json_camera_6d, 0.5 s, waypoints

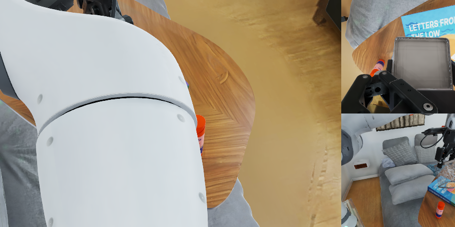R -93 -97 733, 3 63 78, -50 -67 56, 76. Camera 760, 0 -60 -80
{"arm": {"position": [-0.093, -0.097, 0.733], "rotation": [-0.868, 0.399, -0.295, -0.496, -0.665, 0.558], "gripper": 0.076}}

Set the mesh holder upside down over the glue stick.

{"arm": {"position": [0.009, -0.070, 0.698], "rotation": [-0.834, 0.141, -0.533, -0.474, -0.677, 0.563], "gripper": 0.037}}
